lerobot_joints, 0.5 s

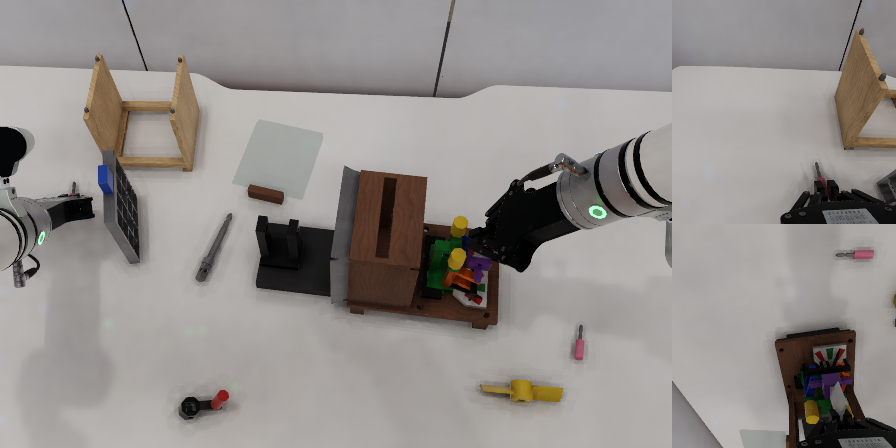R joints 57 82 -136 -64 -79 -53 -51, 414 -82 126, 11 50 -86, -98 19 -2, 6. L joints -24 -96 105 48 -42 -28 -10, 498 388 24, 62 6 -79, 11 -99 1, 8. Camera 94 51 776, 46 2 -89, 4 -100 0
{"right_j1.pos": 57.0, "right_j2.pos": 81.9, "right_j3.pos": -135.7, "right_j4.pos": -63.6, "right_j5.pos": -79.4, "right_j6.pos": -53.0, "right_j7.pos": -51.0, "right_grip.pos": 10, "left_j1.pos": -24.5, "left_j2.pos": -96.4, "left_j3.pos": 104.7, "left_j4.pos": 48.1, "left_j5.pos": -41.9, "left_j6.pos": -28.0, "left_j7.pos": -9.7, "left_grip.pos": 13}

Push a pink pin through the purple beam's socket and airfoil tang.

{"right_j1.pos": 57.0, "right_j2.pos": 81.9, "right_j3.pos": -135.7, "right_j4.pos": -63.6, "right_j5.pos": -79.4, "right_j6.pos": -53.0, "right_j7.pos": -51.0, "right_grip.pos": 0, "left_j1.pos": -6.3, "left_j2.pos": -94.0, "left_j3.pos": 102.6, "left_j4.pos": 85.2, "left_j5.pos": -26.5, "left_j6.pos": -45.4, "left_j7.pos": -24.0, "left_grip.pos": 0}
